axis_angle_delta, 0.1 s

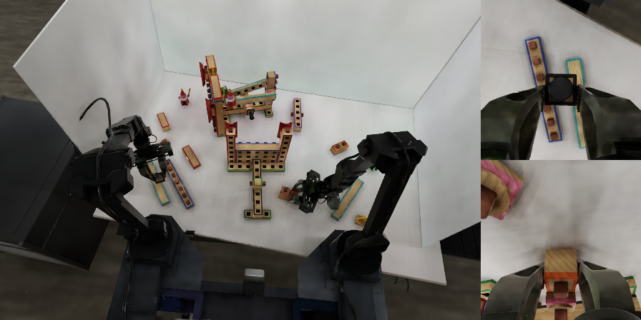R 227 -138 16, 11 49 -86, -97 25 2, 31. L 209 323 152, -26 -18 -95, -39 92 -7, 31. Camera -197 31 996, 50 3 -87, 7 -100 1

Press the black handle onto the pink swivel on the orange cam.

right position: -0.6 -0.2 -0.1; rotation: -0.48 0.85 -0.22 0.7; gripper: 0.0
left position: 1.5 -1.1 0.7; rotation: 0.06 -0.81 0.58 2.5; gripper: 0.0
